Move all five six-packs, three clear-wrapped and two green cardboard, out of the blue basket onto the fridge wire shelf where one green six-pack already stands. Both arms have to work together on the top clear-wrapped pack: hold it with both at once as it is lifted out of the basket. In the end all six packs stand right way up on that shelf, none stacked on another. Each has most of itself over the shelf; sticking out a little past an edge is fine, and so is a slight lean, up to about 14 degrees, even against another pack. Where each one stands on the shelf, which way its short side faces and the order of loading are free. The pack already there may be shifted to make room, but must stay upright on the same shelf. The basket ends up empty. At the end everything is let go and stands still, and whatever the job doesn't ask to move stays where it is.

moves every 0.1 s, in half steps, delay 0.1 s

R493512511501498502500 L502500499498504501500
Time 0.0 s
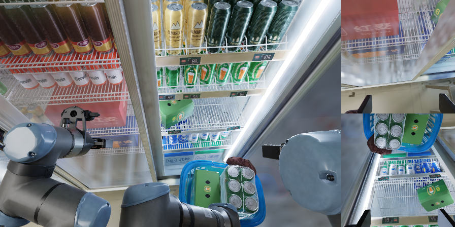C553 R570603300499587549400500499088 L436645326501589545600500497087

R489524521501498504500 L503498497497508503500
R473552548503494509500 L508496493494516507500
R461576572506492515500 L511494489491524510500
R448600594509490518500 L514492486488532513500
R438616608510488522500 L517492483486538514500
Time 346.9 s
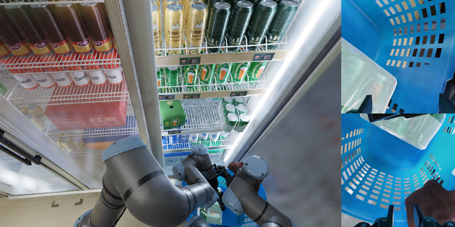C553 R590722306522597504471503596023 L562747290534567434533426442087

R470522477491502505485 L460476525506492498500
R473520480493502505492 L463478522504492499500
R473522478491502505500 L463478522506492498500
R473524478492502507500 L463478520506492498500
R470526477492504507500 L462476518506492498500
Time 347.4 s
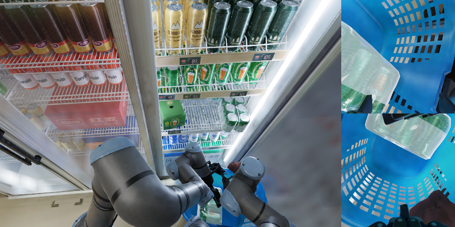C553 R586725303520598500472506596000 L556744293537568437535427441087

R469530475492504507500 L462474518507490497500
R468530476492504507500 L459474517507490497500
R473528478491502505500 L465478515506492498500
R473530480491502505500 L466478513506492498500
R473532480491502505500 L466478511507492497500
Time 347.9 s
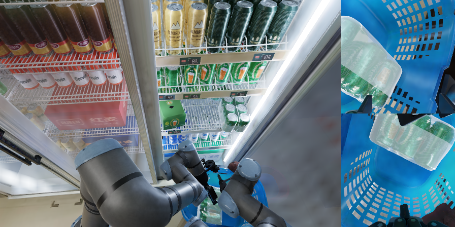C553 R582729300516599495474509596000 L551740296541570441537428441087

R473534480492504507500 L465478509507492497500
R473536480492504507500 L462478508509492497500
R473538480492504507500 L462478508509492497500
R475534484492504507500 L466480506507494497500
R477536485492504507500 L467482504507494497500
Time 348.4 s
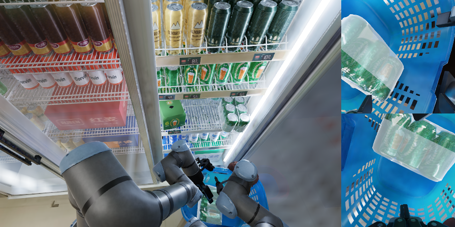C553 R578734297513599491475512596000 L546737297544571445538430439087

R478538487492506507500 L468484501507494497500
R478540487492506507500 L468486499509494495500
R479542489494506507500 L467486497509494495500
R479544489494506507500 L467486497509494495500
R481540490493506505500 L470488499507494497500
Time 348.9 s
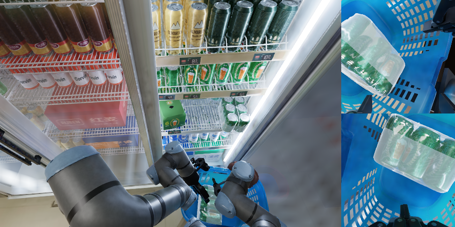C553 R575739295509599487477515596000 L542735297547572450538432438087

R484542491493506505500 L473490497507494497500
R486544490495504504500 L475492496507496497500
R486546492495504504500 L476494494507496497500
R486546492495504504500 L476494494507496497500
R487546494495504504500 L478494493507496497500
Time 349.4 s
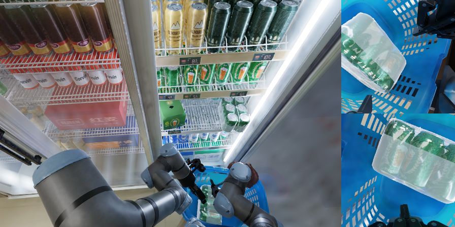C553 R573746294506598483479518596000 L538734296550573454538433436087

R490536495497504503500 L482496496506496498500
R492536496 L486496497
R495534498 L489498498
R495534498 L491498499
R497532497499502503500 L493498498
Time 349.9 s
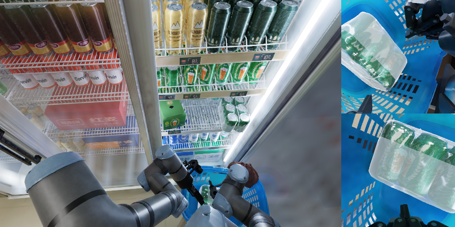C553 R571752293504598482481519596000 L536733295551574456539435435087

R497530499 L495498498502500499500
R497526499 L496500500
R500524500
R500522500
R500522500
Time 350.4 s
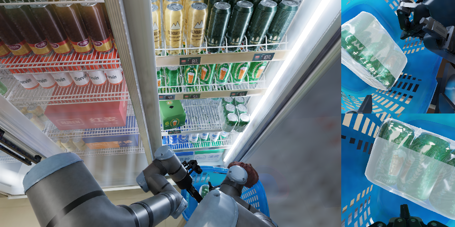C553 R571756293503598481481519596000 L535733295551574457539435435087

R500520500
R500518500
R500516500
R500514500
R500512500
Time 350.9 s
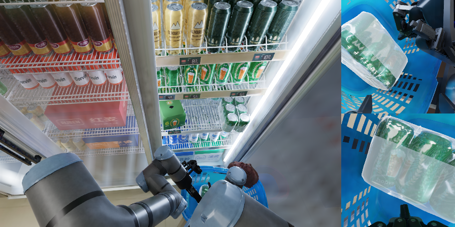C553 R571759293503598481481519596000 L535733295552574457539435434087

R500510500
R500510500
R499510498
R499510498
R500510500
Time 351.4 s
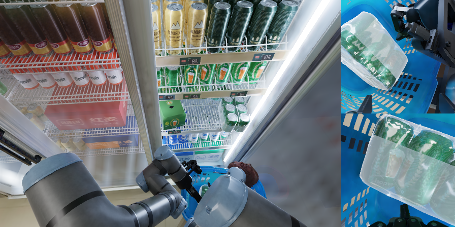C553 R571760293503598481481519596000 L535733295552574457539435434087

R500508500
R500508500
R500508500
R500508500
R500508500
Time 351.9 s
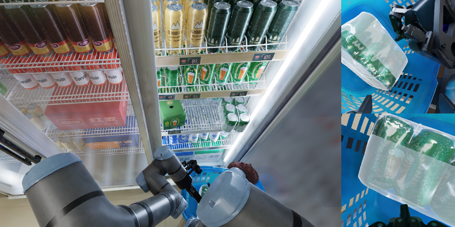C553 R571761293503598481481519596000 L535733295552574457539435434087

R500508500
R500508500
R500506500
hold
hold
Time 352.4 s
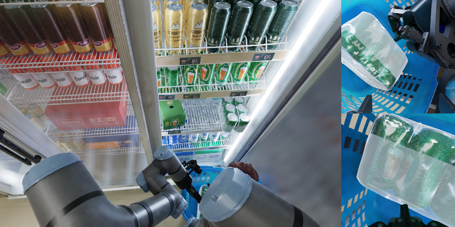C553 R571762293503598481481519596000 L535733295552574457539435435087

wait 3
R498500501
R496500501
R496502501
R494502500
R494504500
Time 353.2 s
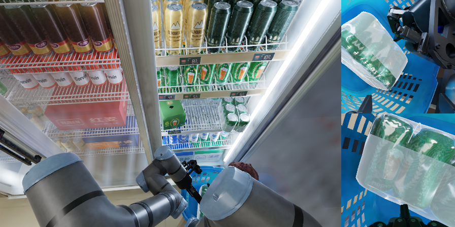C553 R571763293503598481481519596000 L535733295552574457539435435087

R494504500
R496504501
R496504501
hold
hold
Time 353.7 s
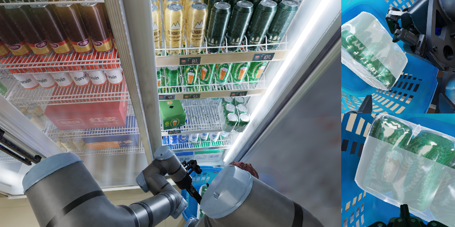C553 R570763293503598481481519596000 L535733295552574457539435435087

R500502500
R500502500
R500504500
hold
hold
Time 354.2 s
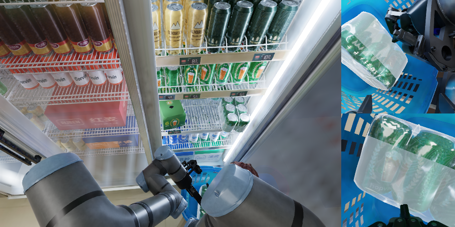C553 R570764293503598481481519596000 L535733295552574457539435435087

R500500500
hold
R500498500
R500496500
R499494498
R500492500
R500492500
R501494502
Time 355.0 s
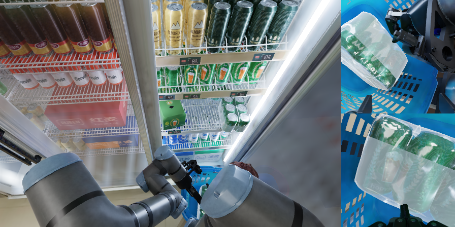C553 R570764293503598481481519596000 L535733295552574457539435435087

R501496502
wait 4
R502502499
R500506500
R500508500
R500508500
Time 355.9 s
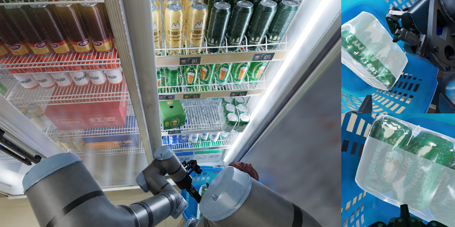C553 R570763293503598481481519596000 L535733295552574457539435435087

R499508498
R499508498
R499508498
R499508498
R499506498
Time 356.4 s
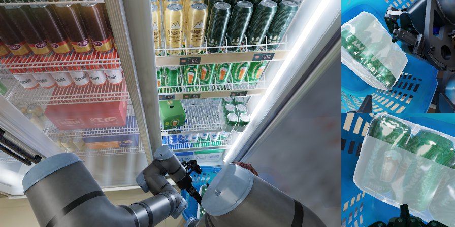C553 R570764293503598481481519596000 L535733295552574457539435435087

R499506496
R499510498
R501508497
R500500500
hold
R497490499
R487490500
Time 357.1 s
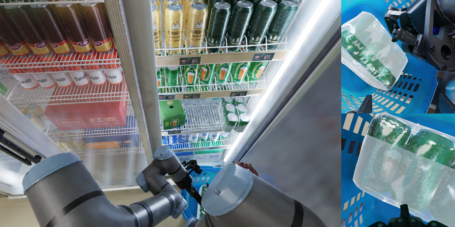C553 R570764293503598481481519596000 L535733295552574457539435435087

R487492500
R490496502
R494498500
hold
hold
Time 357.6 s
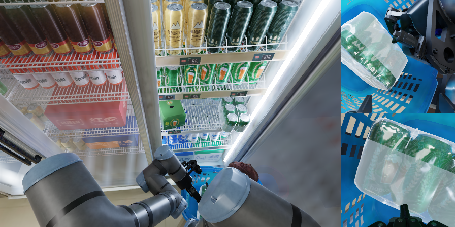C553 R569763293503598481481519596000 L535733295552574457539435435087

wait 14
R503500501503498503500 L504502499498504501500
R504500500505494507500 L509506495497510503500
R511498502509490512500 L517512494493520505500
R516498503513486517500 L526518490490530508500
R520498503516482520500 L530524489486536509500
R521498505517480523500 L534526487485540512500
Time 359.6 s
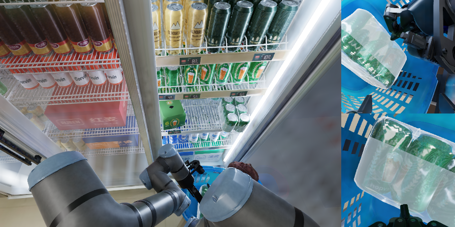C553 R570763293499599484477515596000 L536734295547574452535434433087

R521496505517480523500 L527532488485540512500
R521496505517480523500 L523538487487538511500
R518496502514484520500 L515538490488534509500
R516498503513486517500 L508540493490530508500
R513498501510488515500 L502540495490526508500
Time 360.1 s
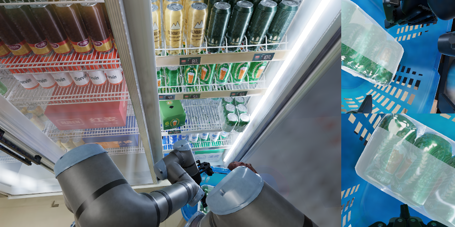C553 R573762294488599492466503594000 L540739293532572439526431432087

R511498502509488514500 L500540496492522507500
R511498502509490512500 L498538494492520507500
R510498503508492510500 L499532496493516505500
R510498503507492508500 L497530497495516504500
R510498503505494509500 L497528497495514504500
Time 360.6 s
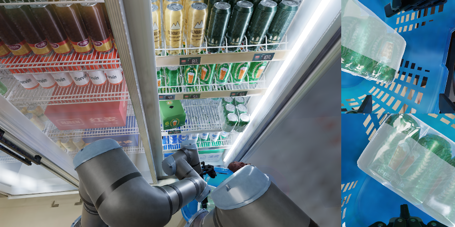C553 R574762294482598496461496592000 L540744292522571433520429432087

R509498501505494509500 L497528497495514504500
R509498501505494507500 L497526499495512504500
R507500502505494507500 L499524498495512504500
R507500502504496505500 L499522498497510503500
R507500502504496505500 L499520498497510503500
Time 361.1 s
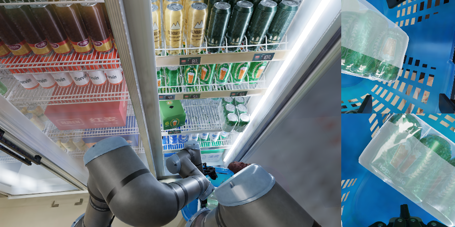C553 R575762294478598498458492590000 L540748292516569429517428433087

R505500502504496505500 L499518498497508503500
R504500500 L499514498499506503500
L500514500498506501500
R503502501 L500512500
L500512500
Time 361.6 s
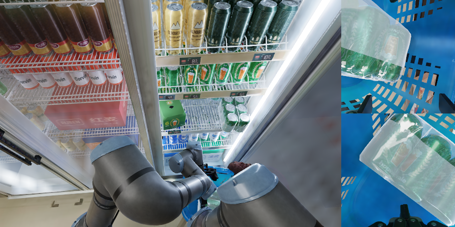C553 R576762294476597500456489589000 L540751291512568428515427433087

R503504501501498502500 L500512500
R503504501 L500512500498502501500
R503504501 L500510500
L500510500
L500510500499502503500
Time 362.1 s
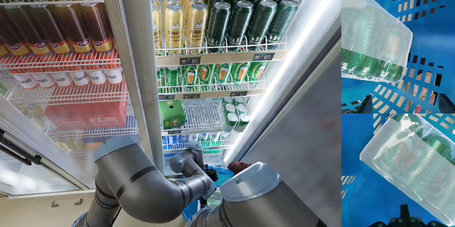C553 R576762294475597500456489589000 L540752291511568428514427434087

R501502502 L500510500
R500502500501500502500 L500510500501504502500
R500504500 L500510500
L500510500
R500504500 L500510500
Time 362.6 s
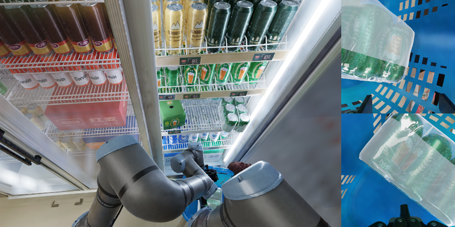C553 R576763295474597500456488589000 L540753291510568427514427433087

L500510500
L500508500
L500506500
hold
hold
